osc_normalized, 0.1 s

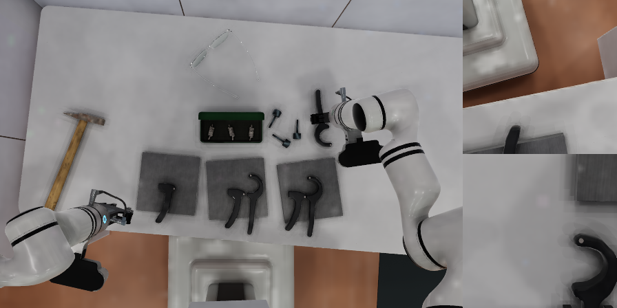R 445 -243 17, 14 2 -99, -12 99 0, 32. L 225 251 101, 1 0 -100, 28 96 0, 28. Camera 303 -5 868, 6 0 -100, -2 -100 0

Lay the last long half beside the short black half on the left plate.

[0.004, 0.002, -0.005, 0.000, 0.000, 0.000, 0.53, 0.000, 0.000, 0.000, 0.000, 0.000, 0.000, 0.09]
